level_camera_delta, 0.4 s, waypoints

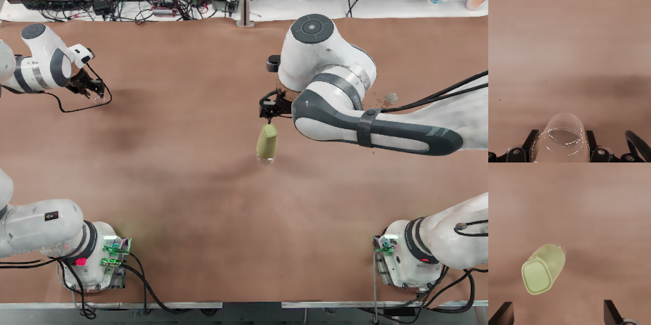R 114 726 390, 0 100 3, 100 0 1, 83. L -599 988 649, 0 100 5, 100 0 4, 47. Camera 1043, 0 94 34, 100 0 0

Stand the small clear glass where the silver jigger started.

R469504496497499500499 L496511520502503501460
